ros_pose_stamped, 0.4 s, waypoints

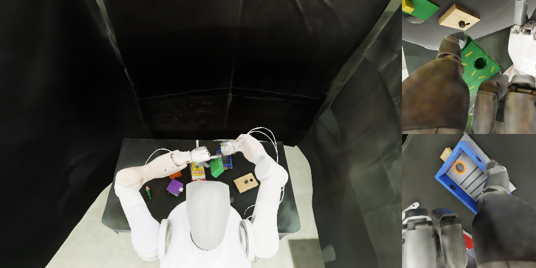R 587 -151 96, 50 1 -86, 3 -100 0, 93, tips -62 -44 199, -61 -157 198, -22 -78 97, -3 -80 91, 16 -85 80. L 464 -60 197, 19 -63 -76, 36 -67 65, 65, tips -52 61 198, -52 141 199, -25 78 97, -3 80 93, 15 86 83. Camera -113 10 1352, 56 0 -83, 0 -100 -1
right_pose: {position: {x: 0.5870, y: -0.1514, z: 0.0959}, orientation: {x: -0.965, y: -0.014, z: -0.261, w: 0.004}}
right_gripper: {position: 0.0930}
right_thumb: {thumb_x: -0.0622, thumb_y: -0.0442, thumb_z: 0.1992}
right_index: {index_x: -0.0606, index_y: -0.1566, index_z: 0.1980}
right_middle: {middle_x: -0.0218, middle_y: -0.0783, middle_z: 0.0974}
right_ring: {ring_x: -0.0026, ring_y: -0.0798, ring_z: 0.0908}
right_little: {little_x: 0.0157, little_y: -0.0855, little_z: 0.0803}
left_pose: {position: {x: 0.4637, y: -0.0599, z: 0.1971}, orientation: {x: 0.913, y: 0.209, z: 0.026, w: 0.349}}
left_gripper: {position: 0.0647}
left_thumb: {thumb_x: -0.0523, thumb_y: 0.0612, thumb_z: 0.1985}
left_index: {index_x: -0.0521, index_y: 0.1408, index_z: 0.1988}
left_middle: {middle_x: -0.0247, middle_y: 0.0784, middle_z: 0.0973}
left_ring: {ring_x: -0.0029, ring_y: 0.0801, ring_z: 0.0934}
left_little: {little_x: 0.0150, little_y: 0.0855, little_z: 0.0829}

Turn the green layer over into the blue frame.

right_pose: {position: {x: 0.5869, y: -0.1512, z: 0.0958}, orientation: {x: -0.965, y: -0.014, z: -0.262, w: 0.003}}
right_gripper: {position: 0.0950}
right_thumb: {thumb_x: -0.0621, thumb_y: -0.0445, thumb_z: 0.1992}
right_index: {index_x: -0.0604, index_y: -0.1562, index_z: 0.1981}
left_pose: {position: {x: 0.4959, y: -0.0122, z: 0.2398}, orientation: {x: 0.792, y: 0.323, z: -0.027, w: 0.517}}
left_gripper: {position: 0.0212}
left_index: {index_x: -0.0517, index_y: 0.1399, index_z: 0.1989}
